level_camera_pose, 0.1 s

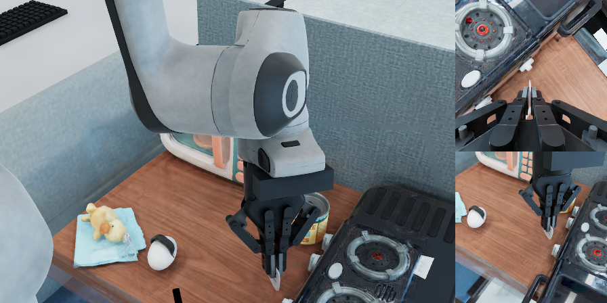R 63 555 493, 4 95 -30, -96 -5 -28, 3. Camera 613, 0 60 80, 100 0 0
R516639373504595470404495472003

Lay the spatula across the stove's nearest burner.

R516629372513591462402506480000
